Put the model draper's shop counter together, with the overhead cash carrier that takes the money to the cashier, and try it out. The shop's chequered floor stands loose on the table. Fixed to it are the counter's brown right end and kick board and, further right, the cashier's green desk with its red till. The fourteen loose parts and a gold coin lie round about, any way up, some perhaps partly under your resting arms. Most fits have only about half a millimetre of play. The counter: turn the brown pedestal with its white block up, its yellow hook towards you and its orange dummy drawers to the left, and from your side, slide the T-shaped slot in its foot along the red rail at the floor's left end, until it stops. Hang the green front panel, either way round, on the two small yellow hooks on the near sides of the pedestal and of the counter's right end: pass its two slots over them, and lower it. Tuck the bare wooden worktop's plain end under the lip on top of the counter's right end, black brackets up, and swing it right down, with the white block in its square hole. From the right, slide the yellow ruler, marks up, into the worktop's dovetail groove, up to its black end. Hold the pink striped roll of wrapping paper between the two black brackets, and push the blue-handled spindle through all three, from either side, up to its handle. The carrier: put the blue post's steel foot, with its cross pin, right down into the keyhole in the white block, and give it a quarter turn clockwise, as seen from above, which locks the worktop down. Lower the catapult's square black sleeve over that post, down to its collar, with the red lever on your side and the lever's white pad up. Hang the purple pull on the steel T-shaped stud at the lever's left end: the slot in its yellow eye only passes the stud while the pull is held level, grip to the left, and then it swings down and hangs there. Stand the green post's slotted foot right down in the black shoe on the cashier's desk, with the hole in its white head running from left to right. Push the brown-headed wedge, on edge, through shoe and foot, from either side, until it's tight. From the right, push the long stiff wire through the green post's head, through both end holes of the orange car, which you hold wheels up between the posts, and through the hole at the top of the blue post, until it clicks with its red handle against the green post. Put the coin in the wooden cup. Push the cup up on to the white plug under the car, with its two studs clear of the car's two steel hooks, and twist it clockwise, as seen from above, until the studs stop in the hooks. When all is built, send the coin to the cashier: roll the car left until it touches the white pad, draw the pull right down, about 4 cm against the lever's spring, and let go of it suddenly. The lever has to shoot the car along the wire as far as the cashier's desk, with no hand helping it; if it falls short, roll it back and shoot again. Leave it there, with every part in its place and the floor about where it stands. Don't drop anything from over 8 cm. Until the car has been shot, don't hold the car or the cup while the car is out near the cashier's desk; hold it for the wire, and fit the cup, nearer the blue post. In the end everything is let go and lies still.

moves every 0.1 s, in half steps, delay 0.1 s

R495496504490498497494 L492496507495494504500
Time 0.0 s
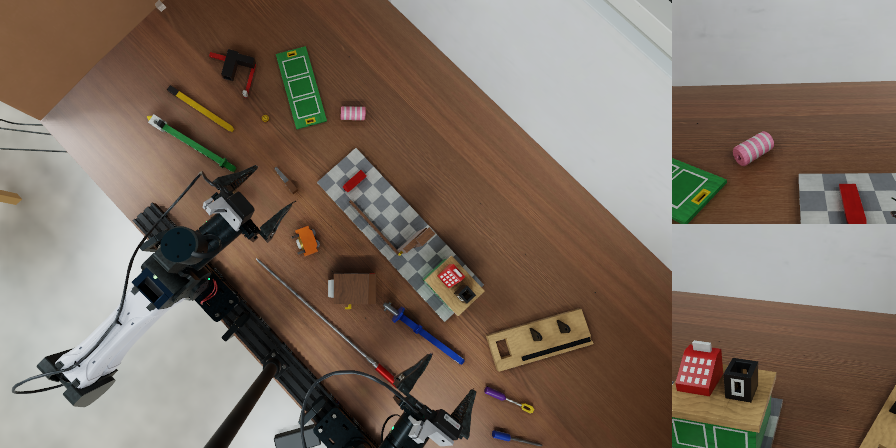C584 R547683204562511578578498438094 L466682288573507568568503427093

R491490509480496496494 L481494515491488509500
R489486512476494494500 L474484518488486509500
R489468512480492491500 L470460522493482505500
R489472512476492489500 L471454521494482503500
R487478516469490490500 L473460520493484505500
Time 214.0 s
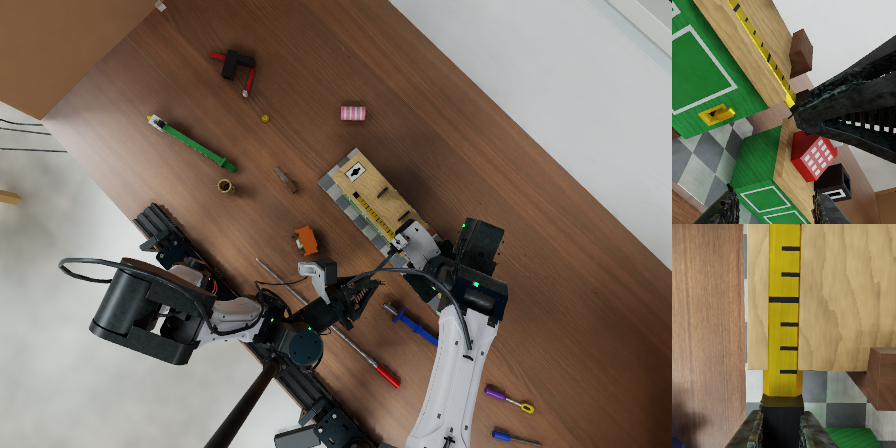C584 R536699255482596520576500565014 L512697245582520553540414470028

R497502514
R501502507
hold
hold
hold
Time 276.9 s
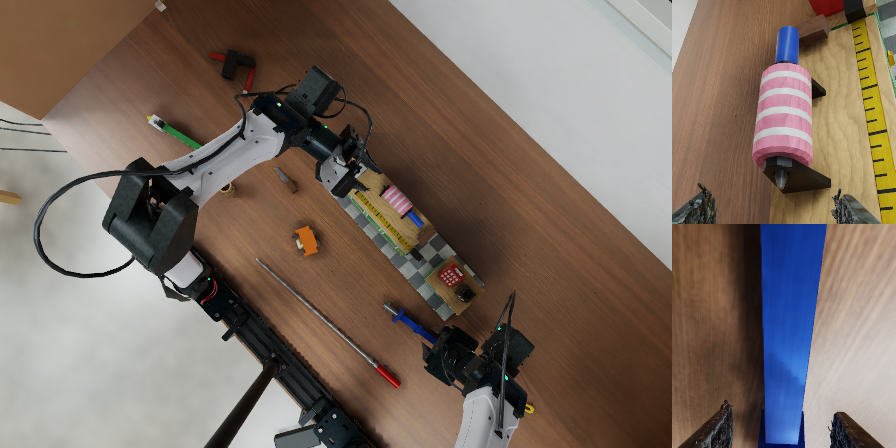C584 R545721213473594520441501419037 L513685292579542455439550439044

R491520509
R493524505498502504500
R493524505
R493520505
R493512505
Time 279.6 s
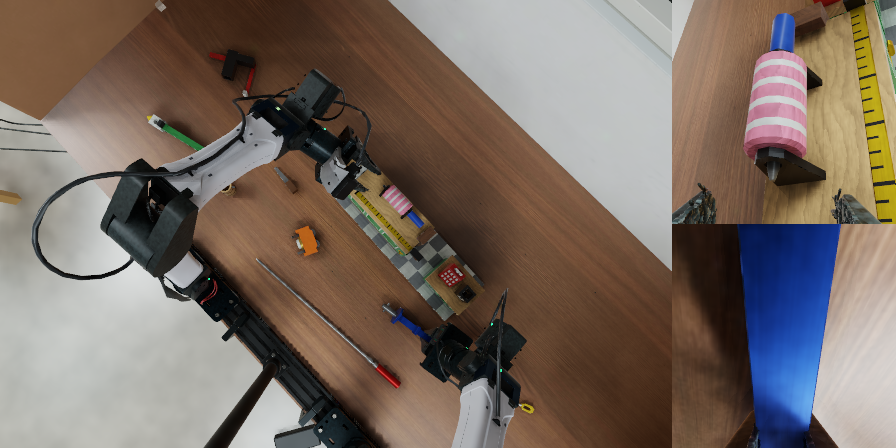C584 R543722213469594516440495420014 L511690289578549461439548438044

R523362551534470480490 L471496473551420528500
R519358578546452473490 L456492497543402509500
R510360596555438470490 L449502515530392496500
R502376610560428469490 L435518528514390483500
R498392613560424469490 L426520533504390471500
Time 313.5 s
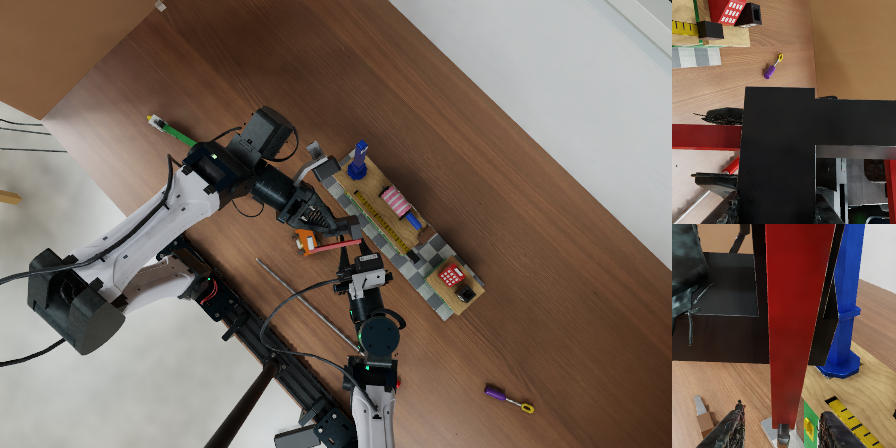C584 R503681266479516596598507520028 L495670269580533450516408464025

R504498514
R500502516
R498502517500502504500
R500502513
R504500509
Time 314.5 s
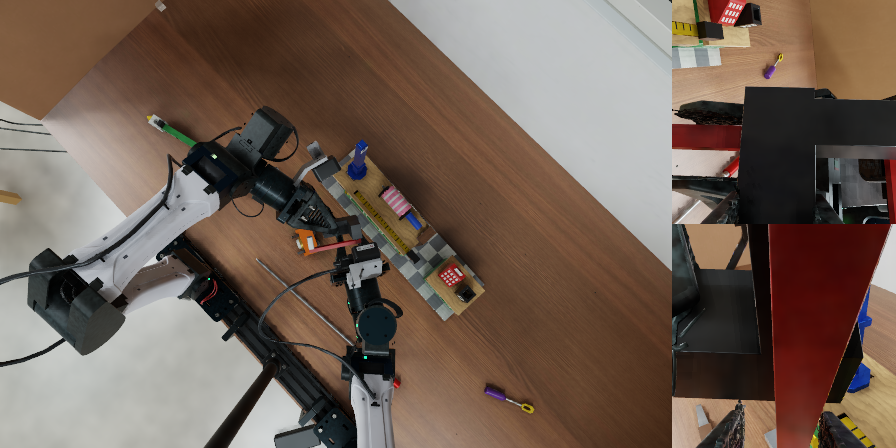C584 R502681269478515596597508521028 L495670269580533450516408464025

R506502501
R504502500
hold
hold
hold
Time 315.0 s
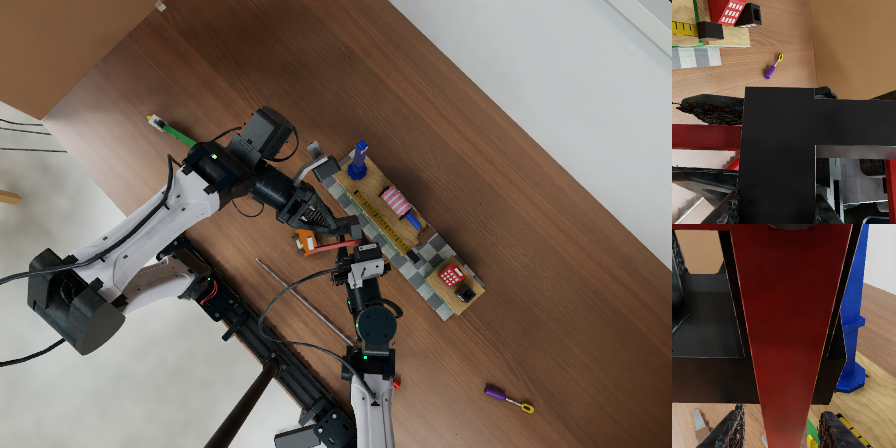C584 R502681270479515597598509520028 L495670269580533450516408464025

R500502500498500499471
R500502500498500499471
R500500500498500499491
R500500500500498500491
R500500500500498500491
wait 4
L500500500500500500516
R500500500 L500500500500500500516
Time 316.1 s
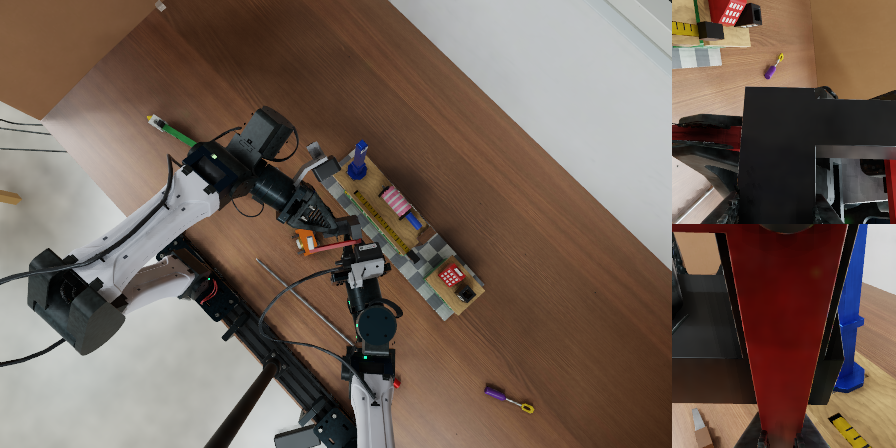C584 R502681270479515597598509519010 L495670269580533450516408464025

L500500500500500500514
hold
L479488523510502494500
L455476546517504489500
L440472565524504490500
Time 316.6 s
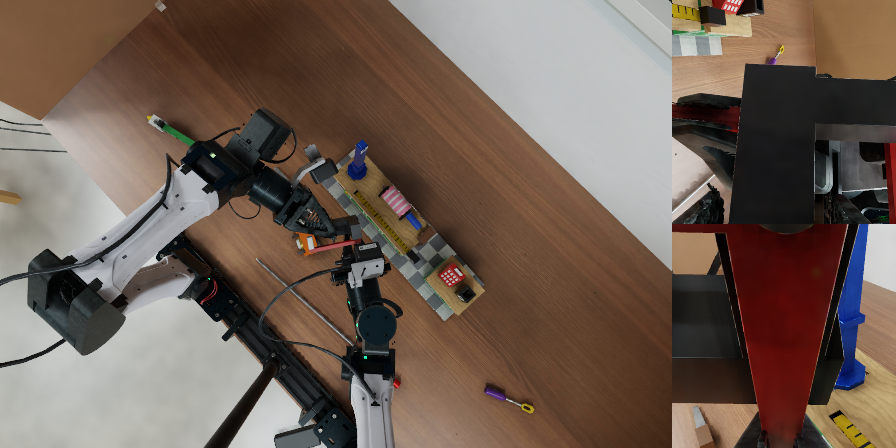C584 R502681270479515597598509520010 L492670268579535449520408467039

L440476574533506489500
L431500552551512502500
L422524535565514519500
R511470508499514522491 L421558516569510541500
R523440517499526545491 L421580507569504558500
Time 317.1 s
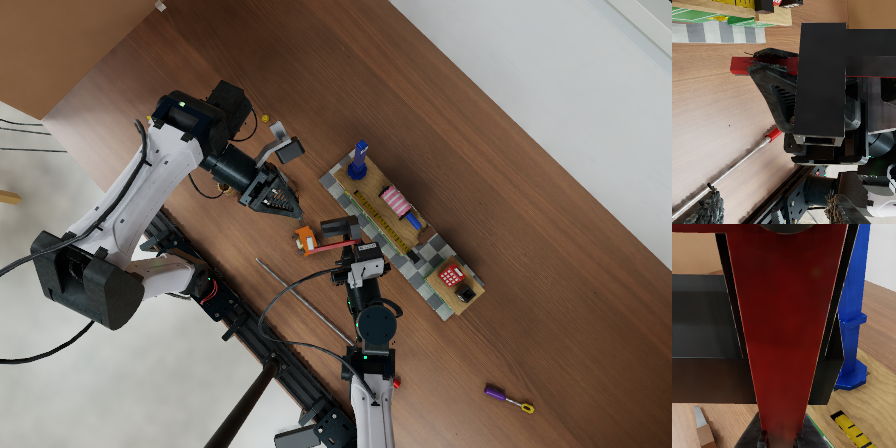C584 R502681270479516596597511520010 L476670276573552457525419447039

R530412532500538568491 L424584523567486561500
R529384543505548584491 L424578541563468561500
R523386554508550591491 L429556560560454553500
R521402557508552595491 L432538570560444544500
R517408557510550596491 L434516580558434531500
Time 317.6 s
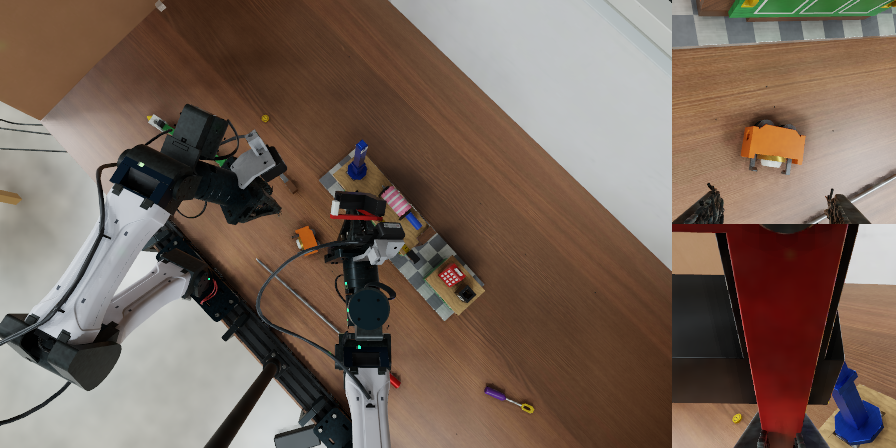C584 R504665280496512599584554497010 L465679284558581505551468420039

R513416557511550597491 L431502581557428521500
R506422551517548595491 L429484577556426510500
R502420547521548596491 L427474572554426502500
R497428544526544596491 L441474550539442496500
R492434544529542593491 L458480532526456494500
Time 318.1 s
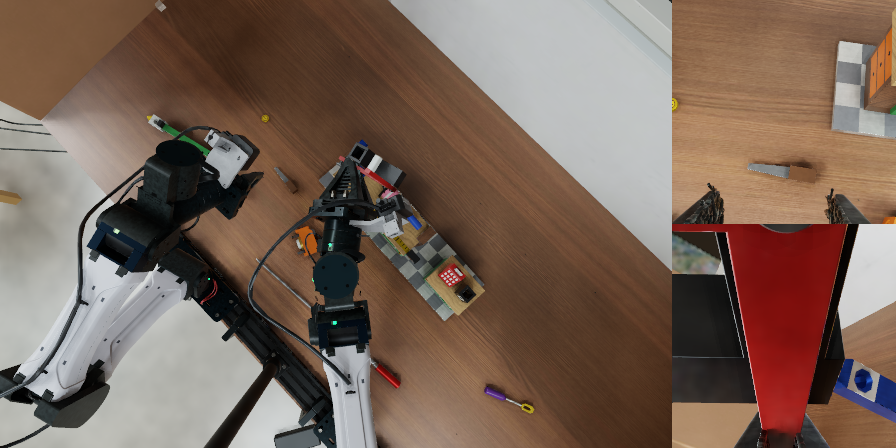C584 R502649292514506599544589488010 L457673296547568556577498436039

R487468554527534580491 L474496518511472497500
R482498563523526567491 L480506512503482499500
R498538546513520543491 L485508510497486501500
R511560522507516524491 L489506508497490501500
R514540503503512511491 L489506508497490501500
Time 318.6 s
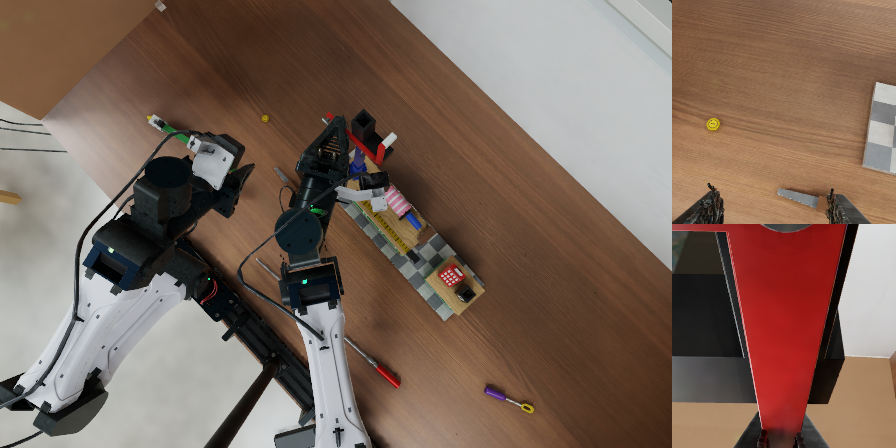C584 R497646305527500596502600499010 L454671298543561567584501445039

R512526495498508504491 L489506508497490501500
R509528491495506502491 L492506507497492501500
R508526493496506500491 L494506506
R508528493494506499491 L498506504
R508528493494506499491 L499504502
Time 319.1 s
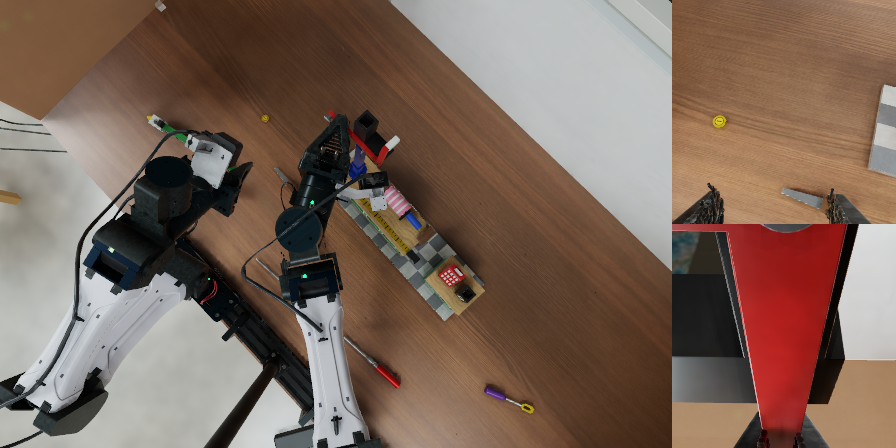C584 R498646306529498596498600503010 L453671298541561568585501448039

R507524495494506499491
R505514496
R501506498
R498504499
hold
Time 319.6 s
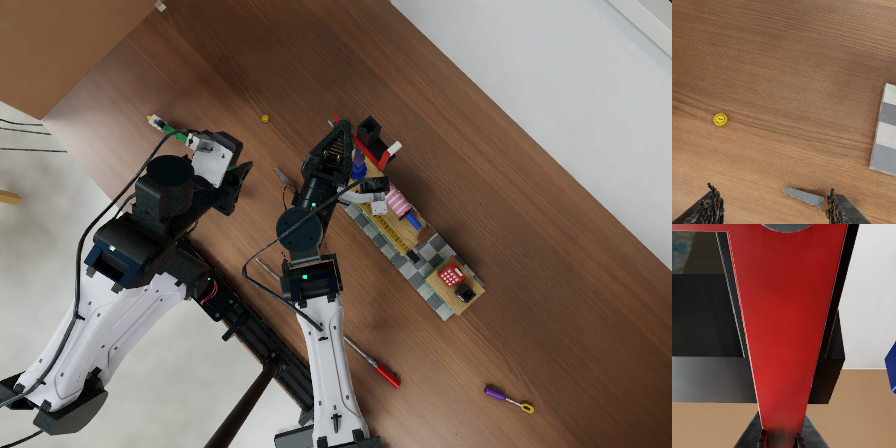C584 R499649305532500595498600500010 L453671299540562567586501448039

hold
R496502500
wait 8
R486484501503500499491
R471468503506500497491
R477482501504500497491
R490496501502500496491
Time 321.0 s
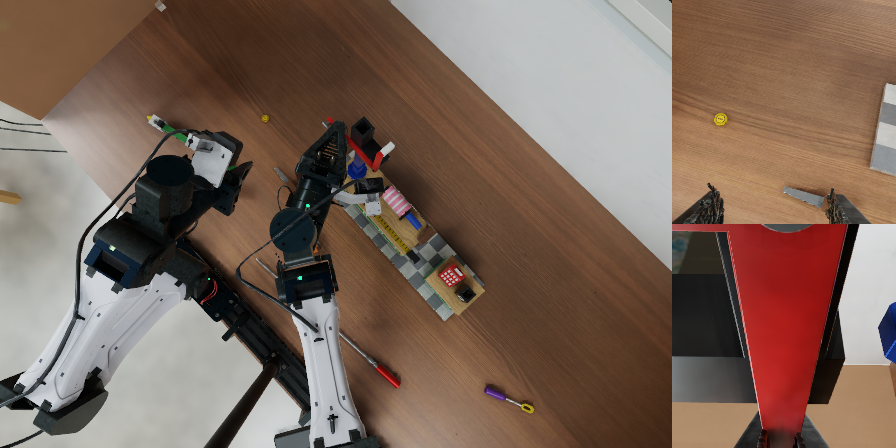C584 R496650304531501595498600500010 L453671299540562567586501448039

R504504502500502496491
R508510502
R508516502
R508520502
R512516502498504499491
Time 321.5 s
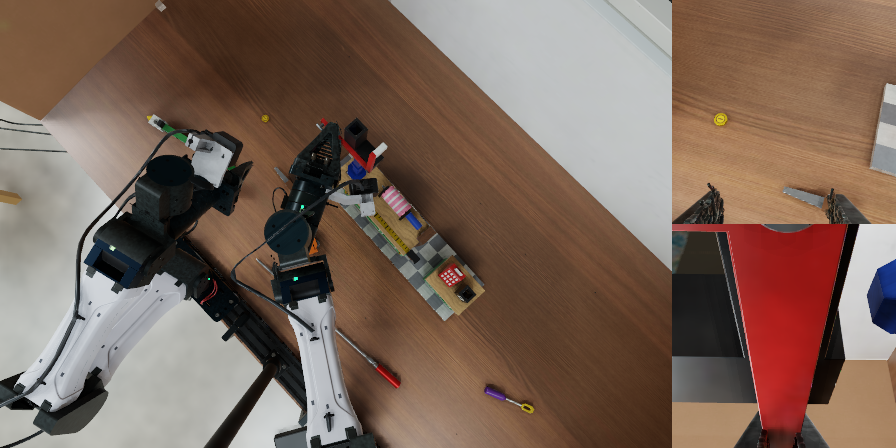C584 R495652304530501595499600499010 L453671299540562568586501448039

R517510502
R517502502
R514502503
R514502503
R514502503
R514502503
R514502503
R512500502
R508498502
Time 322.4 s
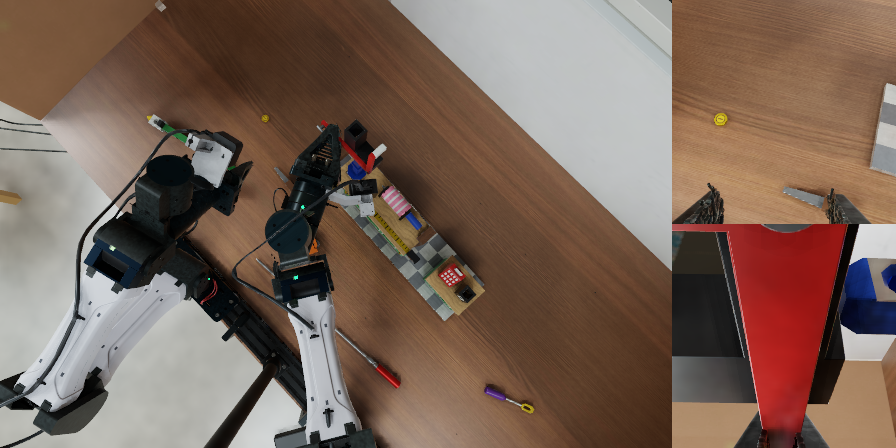C584 R495653304531502595500600498010 L453671299540562568586501448039

R506502501
R506508501
R506510501
R507510499
R507508499
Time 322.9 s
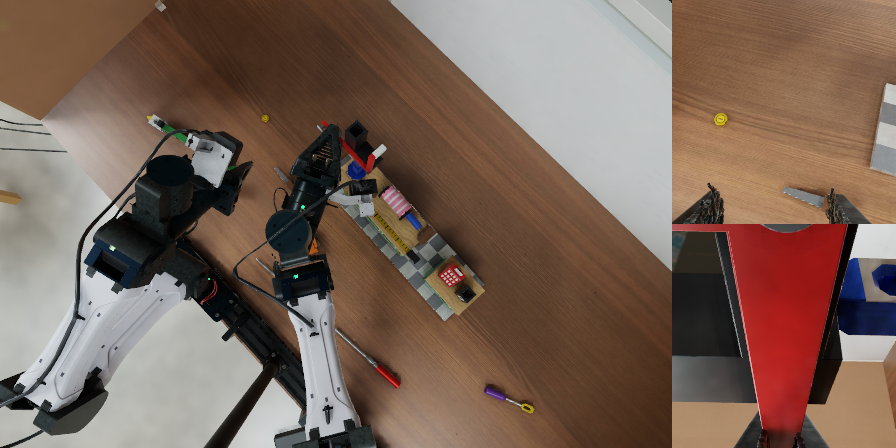C584 R495654305531501595499600499010 L453671299540562568586501448039

R507508499
R507508499
R507508499
R504506500
R504506500
R502506501
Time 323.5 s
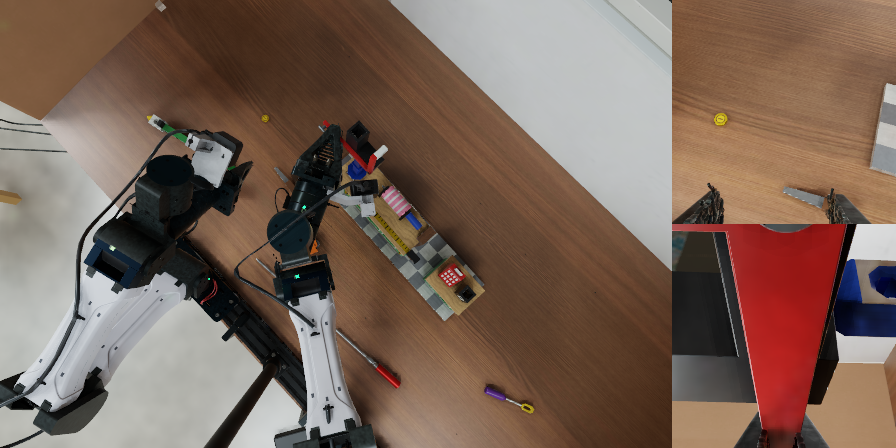C584 R495654304531501595500600499010 L453671299540562567586501448039

R502506501
R500504500
R500504500
R500504500
R500504500
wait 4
R501454494508500502491
R502408488516500504491
R510424494513504505491
R514440499513504505491
R518452501511506506491
R516460504511506506491
R511464506511506506491
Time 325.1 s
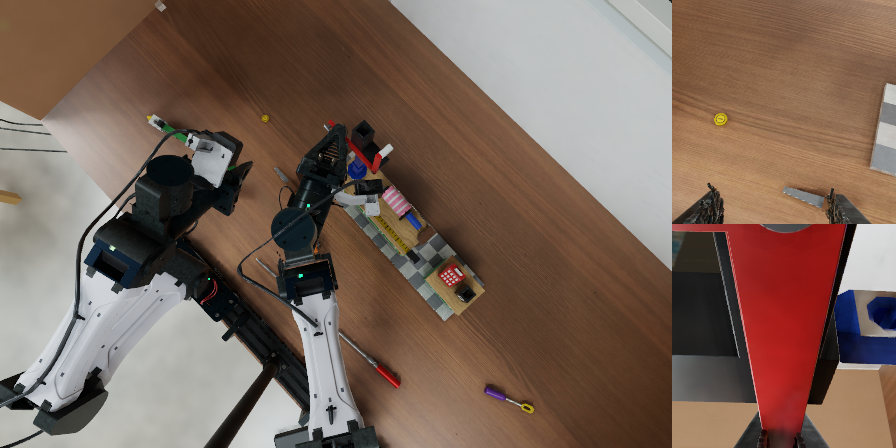C584 R498654305533502594500600498010 L453671299540562567586501448039

R508468507511504506491
R505470507509504505491
R502472505510504503491
R500474504508504502491
R498480504506502501491
